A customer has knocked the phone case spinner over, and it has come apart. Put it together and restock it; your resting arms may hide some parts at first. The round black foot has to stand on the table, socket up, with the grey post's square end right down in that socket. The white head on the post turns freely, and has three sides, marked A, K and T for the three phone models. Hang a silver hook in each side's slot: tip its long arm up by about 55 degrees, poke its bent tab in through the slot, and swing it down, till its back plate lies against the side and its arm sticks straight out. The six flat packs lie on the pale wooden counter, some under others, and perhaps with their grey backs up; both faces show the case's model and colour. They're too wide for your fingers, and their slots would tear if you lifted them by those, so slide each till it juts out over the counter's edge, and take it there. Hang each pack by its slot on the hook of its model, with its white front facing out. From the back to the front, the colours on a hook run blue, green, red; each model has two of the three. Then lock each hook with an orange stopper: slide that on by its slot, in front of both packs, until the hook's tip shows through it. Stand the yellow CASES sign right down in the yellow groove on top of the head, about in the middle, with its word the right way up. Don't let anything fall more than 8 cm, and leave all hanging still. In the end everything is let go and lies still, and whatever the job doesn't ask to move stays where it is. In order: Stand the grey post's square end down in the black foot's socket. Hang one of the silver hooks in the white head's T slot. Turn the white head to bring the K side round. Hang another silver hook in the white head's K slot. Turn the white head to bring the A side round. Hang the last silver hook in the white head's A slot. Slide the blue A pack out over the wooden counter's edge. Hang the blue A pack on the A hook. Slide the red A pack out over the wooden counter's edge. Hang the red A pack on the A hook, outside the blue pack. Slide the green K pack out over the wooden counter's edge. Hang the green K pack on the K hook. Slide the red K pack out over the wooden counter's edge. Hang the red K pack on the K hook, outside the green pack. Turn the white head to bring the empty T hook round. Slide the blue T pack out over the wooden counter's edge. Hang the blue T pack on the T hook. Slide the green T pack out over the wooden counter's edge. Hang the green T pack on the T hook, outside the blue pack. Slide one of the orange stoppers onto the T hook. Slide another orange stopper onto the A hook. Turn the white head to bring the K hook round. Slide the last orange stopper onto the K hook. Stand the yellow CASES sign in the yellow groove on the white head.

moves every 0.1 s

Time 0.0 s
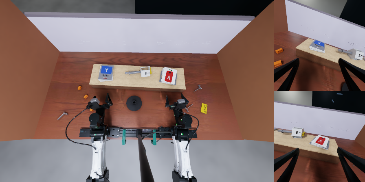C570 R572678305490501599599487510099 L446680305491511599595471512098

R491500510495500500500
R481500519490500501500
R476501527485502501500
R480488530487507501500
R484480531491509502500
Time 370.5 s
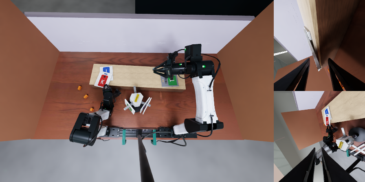C570 R529627323411541518536589474016 L446705330471536589490591460044

L499495505
L499495504
L499495504
L499495504
L499495504
L499495504
L499495504
L499495504
L499496504
L499498502
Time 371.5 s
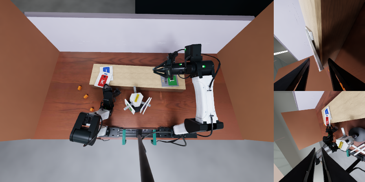C570 R529627323411541518536589474016 L446704331471535589491592461044

hold
hold
hold
R500500500500500500528 L499499500500499500460
R500500500500500500528 L499499500500500500460
R501500500500500500513 L500499501500500500480
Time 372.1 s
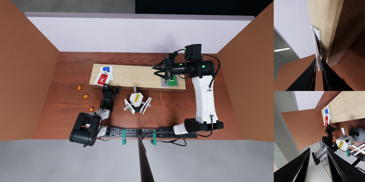C570 R529627323411541518536589474043 L446699333470529591493594468011

L500514494494501501489
L500521490491501502491
L500521490491502503492
L500520491491502503492
L500521490491502503492
L500521490491502503492
L501514490491502503492
L502508489491502503492
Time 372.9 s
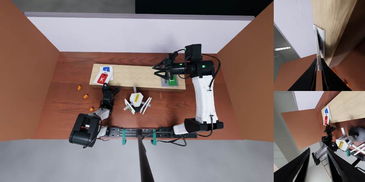C570 R529627323411541518536589474043 L446697334469528591494595469008

L502498491492502502492
L503495492492502502493
L503489495493502502494
L503481498495502501494
L505474500498502500494
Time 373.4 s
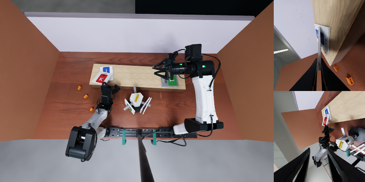C570 R529627323411541518536589474043 L446691333469535588492591460007

L507466503501503498494
L514463508507507493494
L521462512511511488494
L527469512511514483494
L532472512511517481494
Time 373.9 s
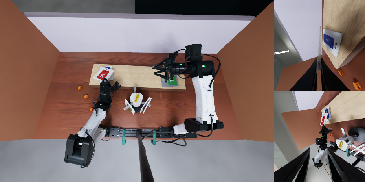C570 R529627323411541518536589474043 L451681336480532592497594466007

L534470511513518479494
L535468510513520479494
L536467507512521479494
L537466504511522480494
L537465501511523480494
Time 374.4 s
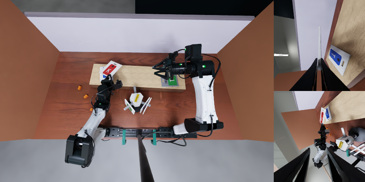C570 R529627323411541518536589474043 L462672340506520598514597479007

L537463498511524481494
L537463495510525481494
L537462492510525482494
L537463488509526484494
L536464485508527485494
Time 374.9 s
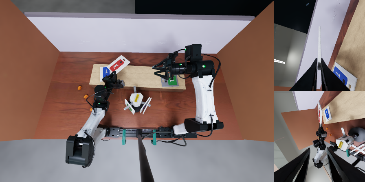C570 R529627323411541518536589474043 L473660339534503594529595486007

L535465481507528486494
L534465478506529487494
L533468474505530489494
L531470472505529491494
L524478476503522494494
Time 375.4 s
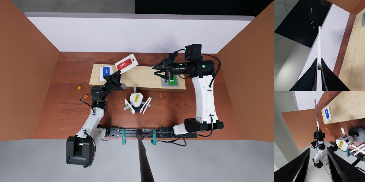C570 R529627323411541518536589474043 L483650333561489579538591483007

L521482477502520495494
L517483478502518496494
L515483479503517497494
L513485481502515497494
L510488485501512498494
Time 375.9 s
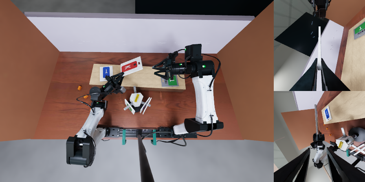C570 R529627323411541518536589474043 L489645327574484566538590479007

L508491487501510499494
L507491488501509499494
L506490488501509499494
L506491488501509499494
L506491488501509499494
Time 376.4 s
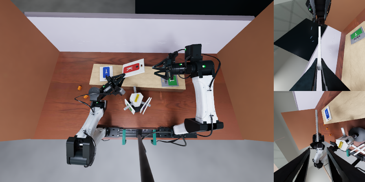C570 R529627323411541518536589474043 L491643323580482558537590477007

L506493490500507499494
L504495493500505499494
L502495495500503500494
L502496496
L501496497
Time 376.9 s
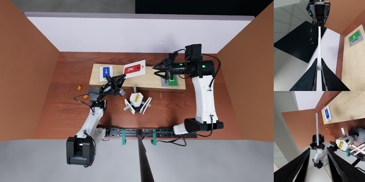C570 R529627323411541518536589474043 L492643322582482555536590476007

L501496497
L501496497
L501497497
L501497497
L501497497
L501497497
L501497497
L501496497
L500496497
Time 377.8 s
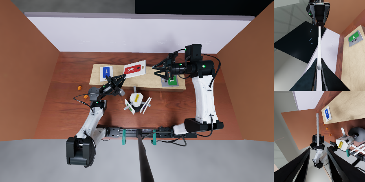C570 R529627323411541518536589474043 L492642322582482554536590475007

L500497498
L500498498
L500498499
L500498499
L500498499
hold
L500498499
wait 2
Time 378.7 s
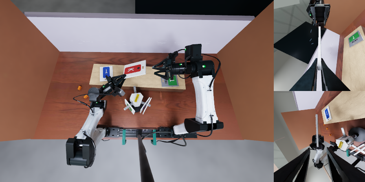C570 R529627323411541518536589474043 L492642321582482554536590475007

hold
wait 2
R491502497501500500500
R482504494502500500500
R475509492500501501500
R473510489
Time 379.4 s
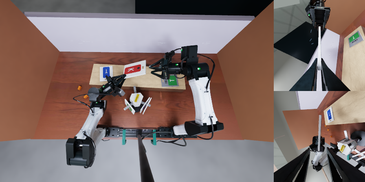C570 R524628324410538519535592480043 L492642321582482554536590475007

R482508490496502500500
R486509494495503499500
R487509497496503499500
R487509496497502499500
R490508495498502499500
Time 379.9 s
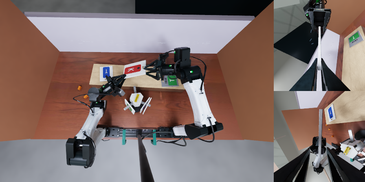C570 R517630324409538518533592477043 L492642321582482554536590475007

R491507496498502498500
R492505495499502498500
R494504495
R497504496
R500504498
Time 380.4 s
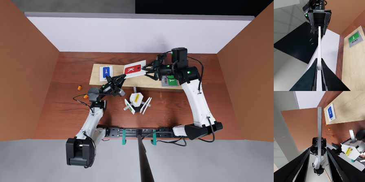C570 R515631324410538519534591476043 L492642321582482554536590475007

R500504501499501499500
R500504502
R500504501
R500504501
R499504501
R499504500
R499504500
R499504500
R499504500
R499504500
R499504500
R499504500
R500504501
R500503501
R500504501
R500503501
R500504501
R500503501
R500503501
R500503501
R500503501
R500503501
R500503501
R500503501
R500503500
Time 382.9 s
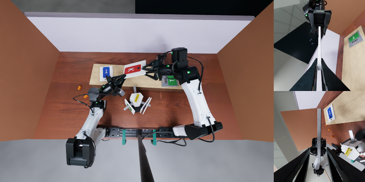C570 R515632325410539519534591476043 L492642321582482554536590475007

R500502500
R500502500
R500502500499500500460
R500502500499500500460
R500502500499500500481
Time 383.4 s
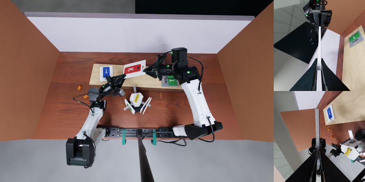C570 R515632325410539519534591475007 L492641321582482554536590476006

R499501500500500500494
R499501500500500500494
R500501500500500500494
R500501499
R499501499
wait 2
L500500500500500499540
L500499499500500499540
L500499500500500500540
R499497499 L500500500500500500526
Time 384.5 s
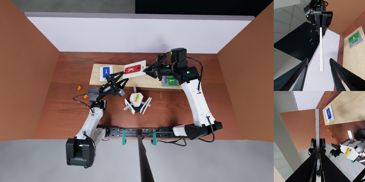C570 R516633325411540520535590474007 L492641321582482554537590475059

R499497498 L501500500500500500517
R499497498 L500500500500500500505
R499497498
R500497498
R500497498
R500498499
R500498499
R500497499
R500497498
R500497499
R500497499
R500497498
R500497499
R500497499
R500497499
R500497499
R500497499
R500497499
R500497499
R500498499
R500498499
R500498499
R500498499
R500498499 L493502495
